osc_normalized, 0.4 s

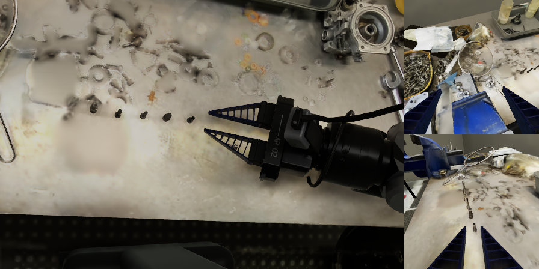R 254 1 40, 27 92 -28, 95 -30 -5, 26. L 242 422 228, 76 -30 -58, -38 -93 -2, 103. Camera 156 199 716, 11 -26 -96, -3 -97 26

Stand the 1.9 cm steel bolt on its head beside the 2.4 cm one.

[-0.062, -0.064, 0.005, -0.216, 0.120, 0.138, 0.49, 0.000, 0.000, 0.000, 0.000, 0.000, 0.000, -1.00]
